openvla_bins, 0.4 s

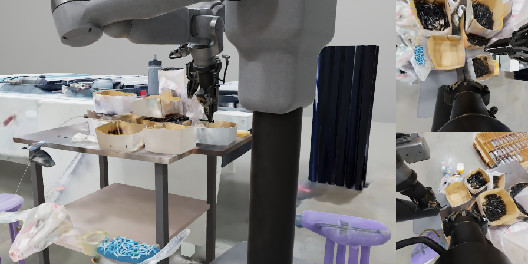R -27 -124 1228, -25 97 -3, -68 -16 72, 11. L 39 -40 1146, 10 85 52, 48 -50 72, 6. Camera 285, 0 -98 -20

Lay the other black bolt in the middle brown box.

129 125 124 135 122 120 17 114 120 127 158 172 147 0
